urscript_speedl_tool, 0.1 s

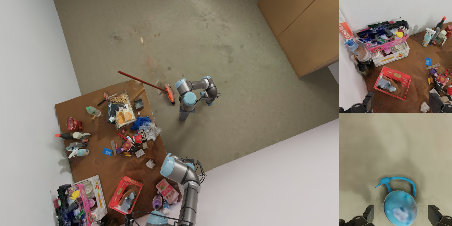R 557 2429 740, 0 100 0, -29 0 96, 87. L -228 960 -397, -46 89 2, 4 0 100, 87. Camera 2456, 0 98 20, 100 0 0

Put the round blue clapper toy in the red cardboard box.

speedl(in_tool([0.000, 0.001, -0.004, 0.00, -0.01, -0.02]), a=5) # right
rq_move(118) # right
speedl(in_tool([0.000, 0.000, 0.000, 0.00, 0.00, 0.00]), a=5) # left
rq_move(0) # left
